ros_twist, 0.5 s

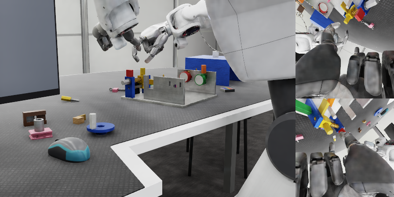R 488 3 131, -5 50 -87, -100 -9 0, 30, tips -52 -77 196, -49 -115 196, -28 -79 94, -8 -80 88, 11 -86 81. L 479 89 172, 11 -63 -77, 99 13 3, 79, tips -61 55 193, -61 149 193, -26 85 90, -5 87 85, 13 92 75. Camera -397 926 251, 67 -72 -20, -73 -68 0

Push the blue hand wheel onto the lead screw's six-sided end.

right_twist: {linear: {x: 0.000, y: 0.000, z: 0.000}, angular: {x: 0.00, y: 0.00, z: 0.00}}
right_gripper: {position: 0.031}
right_thumb: {thumb_x: 0.000, thumb_y: 0.000, thumb_z: 0.000}
right_index: {index_x: 0.000, index_y: 0.000, index_z: 0.000}
right_middle: {middle_x: 0.000, middle_y: 0.000, middle_z: 0.000}
right_ring: {ring_x: 0.000, ring_y: 0.000, ring_z: 0.000}
right_little: {little_x: 0.000, little_y: 0.000, little_z: 0.000}
left_twist: {linear: {x: -0.001, y: 0.011, z: 0.056}, angular: {x: 0.00, y: 0.00, z: 0.00}}
left_gripper: {position: 0.081}
left_thumb: {thumb_x: 0.000, thumb_y: 0.000, thumb_z: 0.000}
left_index: {index_x: 0.000, index_y: 0.000, index_z: 0.000}
left_middle: {middle_x: 0.000, middle_y: 0.000, middle_z: 0.000}
left_ring: {ring_x: 0.000, ring_y: 0.000, ring_z: 0.000}
left_little: {little_x: 0.000, little_y: 0.000, little_z: 0.000}
